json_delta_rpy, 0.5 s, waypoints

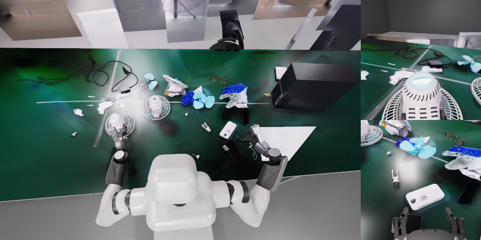R 368 -422 161, 76 33 -57, 40 -91 1, 70. L 518 388 94, 93 24 -30, 26 -96 4, 67. Camera -81 -2 1266, 47 -3 -88, -8 -100 -1

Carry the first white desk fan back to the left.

{"left": {"position": {"x": -1.7, "y": 1.5, "z": 0.4}, "rotation": {"roll": 0.7, "pitch": 0.2, "yaw": -0.5}, "grip": 1.00}}
